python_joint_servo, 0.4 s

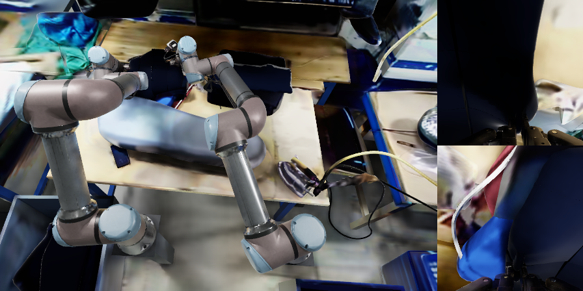R joints 114 -22 32 -135 -88 6, 873 230 92, 51 25 -82, -34 94 7, 11. L joints 96 -50 88 -162 -89 -8, 798 533 97, 57 8 -82, -24 97 -7, 10. Camera -182 -9 1041, 51 1 -86, 5 -100 2
right.servo_j([1.984, -0.377, 0.559, -2.350, -1.544, 0.108])
right.gripper.move(0.011)
left.servo_j([1.684, -0.871, 1.531, -2.833, -1.549, -0.139])
left.gripper.move(0.010)

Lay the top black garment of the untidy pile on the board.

right.servo_j([1.986, -0.383, 0.545, -2.337, -1.546, 0.111])
right.gripper.move(0.000)
left.servo_j([1.680, -0.885, 1.525, -2.820, -1.544, -0.143])
left.gripper.move(0.000)
